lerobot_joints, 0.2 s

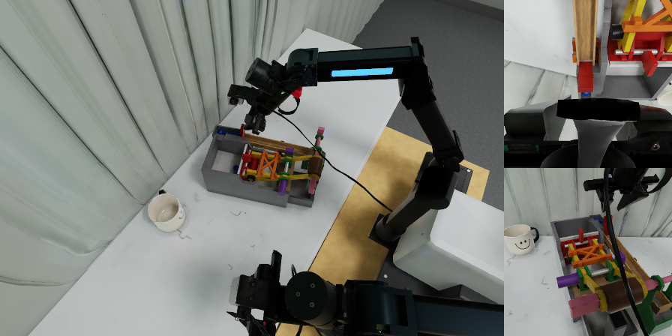R joints 22 130 120 -48 2 1, 524 -32 202, 46 20 -86, -37 93 1, 44. L joints 24 42 34 -22 0 0, 264 381 284, 77 37 -52, -43 90 2, 43. Camera 192 420 874, 30 -42 -86, -83 -56 -1
{"right_j1.pos": 21.8, "right_j2.pos": 130.2, "right_j3.pos": 119.9, "right_j4.pos": -48.3, "right_j5.pos": 2.3, "right_j6.pos": 1.1, "right_grip.pos": 52, "left_j1.pos": 24.5, "left_j2.pos": 42.4, "left_j3.pos": 34.4, "left_j4.pos": -21.9, "left_j5.pos": 0.4, "left_j6.pos": 0.4, "left_grip.pos": 51}

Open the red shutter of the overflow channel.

{"right_j1.pos": 21.8, "right_j2.pos": 130.2, "right_j3.pos": 119.9, "right_j4.pos": -48.3, "right_j5.pos": 2.3, "right_j6.pos": 1.1, "right_grip.pos": 52, "left_j1.pos": 24.4, "left_j2.pos": 42.1, "left_j3.pos": 34.2, "left_j4.pos": -22.6, "left_j5.pos": 0.0, "left_j6.pos": 0.4, "left_grip.pos": 52}
